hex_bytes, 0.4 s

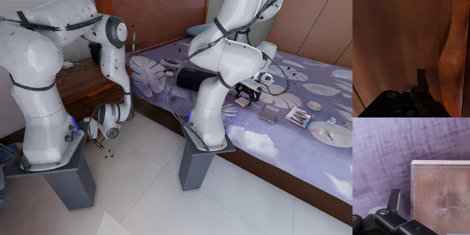R 476 525 838, -1 100 0, -61 -1 79, 89. L -429 749 851, -53 34 78, -19 -94 29, 42. Camera 895, 8 64 77, 99 -12 0

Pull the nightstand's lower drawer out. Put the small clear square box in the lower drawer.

7FA8008088007FD7F09967FE80A7FD80180F7F0FEE
